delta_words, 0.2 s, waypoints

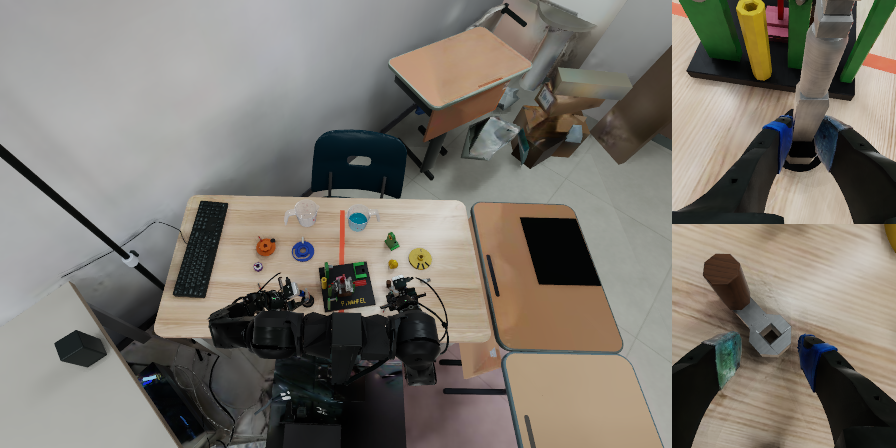R 251 1253 434, -7 74 67, 96 -14 26, 36. L -82 1207 394, 82 51 27, 30 1 -95, 14. Camera 1268, 2 87 50, 100 -2 0

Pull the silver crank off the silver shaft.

R right 0 tipaway 0 open 1 L right 0 tipaway 0 close 14
